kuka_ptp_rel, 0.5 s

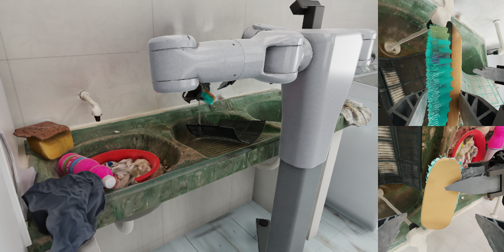R joints -2 -47 7 -114 -11 -14 48, 391 75 221, 23 67 -70, -8 73 67, 82. L joints -1 -5 11 -120 -148 40 13, 369 128 175, 29 -75 -60, -8 -64 77, 32. Camera -433 753 454, 77 -51 -38, -55 -83 0

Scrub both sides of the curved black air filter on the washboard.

R: PTP_REL {A1 -3.18, A2 -6.40, A3 -2.65, A4 4.10, A5 -1.62, A6 7.48, A7 -1.53}
R: GRIP(76.7)
L: GRIP(0.0)
